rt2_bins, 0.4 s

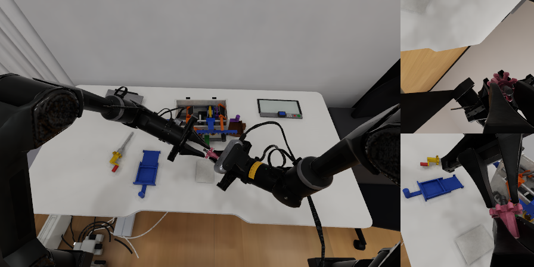R 275 -38 171, 54 68 -50, 83 -52 18, 16. L 293 -3 179, -26 -87 -42, 60 -49 63, 22. Camera 22 -2 684, 54 2 -84, 3 -100 0

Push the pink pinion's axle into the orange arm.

0 131 127 122 131 136 96 255 137 160 140 132 121 128 198
